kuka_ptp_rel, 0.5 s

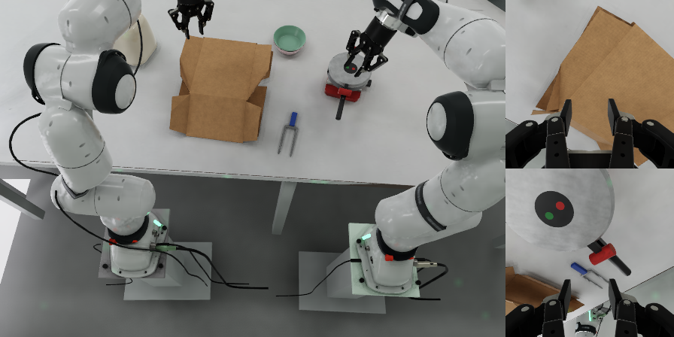R joints 9 -1 -4 -116 23 99 51, 466 -251 183, -27 36 -89, -79 -61 -1, 45. L joints -6 10 -15 -93 0 94 -50, 547 245 211, -19 0 -98, 53 -84 -10, 44. Camera -313 19 1129, 41 2 -91, 6 -100 1

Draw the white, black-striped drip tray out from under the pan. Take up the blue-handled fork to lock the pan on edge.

R: PTP_REL {A1 -2.67, A2 -1.17, A3 -2.53, A4 -2.11, A5 2.46, A6 2.55, A7 3.52}
R: GRIP(44.4)
L: PTP_REL {A1 -3.37, A2 2.76, A3 -2.90, A4 3.04, A5 -0.09, A6 -2.39, A7 0.98}
L: GRIP(45.3)
